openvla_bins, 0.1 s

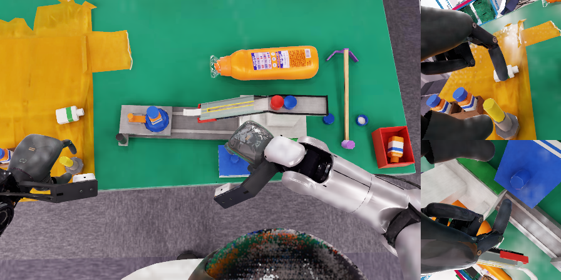R 74 46 907, -3 22 97, -73 -67 13, 47, tips 26 115 129, 35 134 155, 23 95 76, -2 102 77, -25 106 74. L -326 52 865, 16 17 97, -15 98 -15, 44, tips 48 -119 120, 48 -136 149, 20 -97 66, 0 -104 68, -17 -108 66. Camera 985, 0 -24 -97

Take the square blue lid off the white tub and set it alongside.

128 128 128 128 128 128 128 128 128 128 128 128 128 128 128 128 128 128 128 128 128 128 128 127 128 129 128 128 127 128 128 128 128 128 128 128 128 128 128 128 128 128 128 128
